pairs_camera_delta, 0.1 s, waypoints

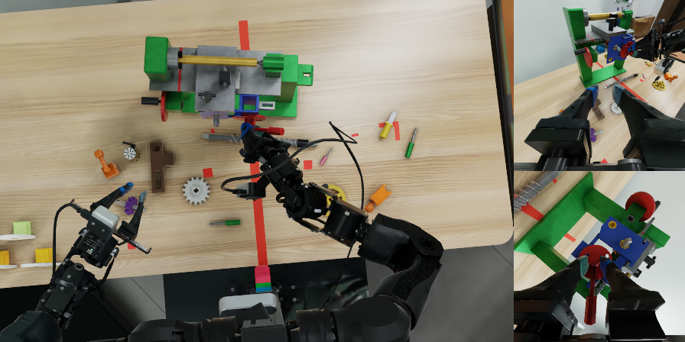R -15 -83 1301, -51 -70 50, -63 -9 -77, 17. L -221 36 1248, 51 -79 34, 85 52 -5, 23. Camera 1470, 0 -8 -100

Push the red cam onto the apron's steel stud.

R: position x=+4 y=-5 z=-3 rotation rx=+0.9 ry=+0.4 rz=+1.0 grip=+18 | L: position x=+0 y=-1 z=+0 rotation rx=+0.1 ry=+0.0 rz=+0.1 grip=+1
